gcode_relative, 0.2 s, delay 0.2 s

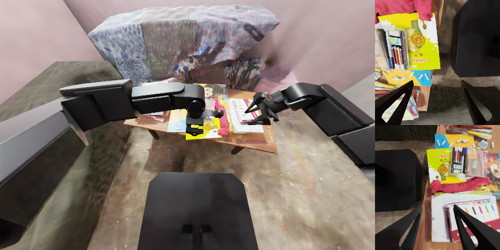R 497 -239 167, 3 58 -81, 100 -6 0, 63. L 466 10 157, 0 0 -100, -100 5 0, 99. Base. Camera 217 23 572, 51 4 -86, 2 -100 -4

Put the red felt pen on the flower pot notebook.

T1 G91 G1 X0.0 Y0.0 Z0.0 A0.0 B0.0 C0.0 S62.7
M100 (base) 9.5 -2.9 0.0
